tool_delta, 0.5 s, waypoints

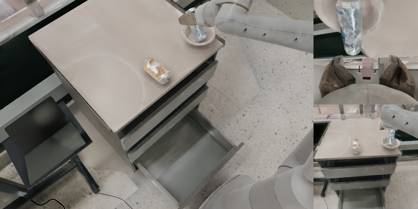R 139 691 731, -33 69 64, -88 2 -47, 91. Camera 1598, 0 89 45, 100 0 0

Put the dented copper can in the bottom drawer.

R521572477493519491506
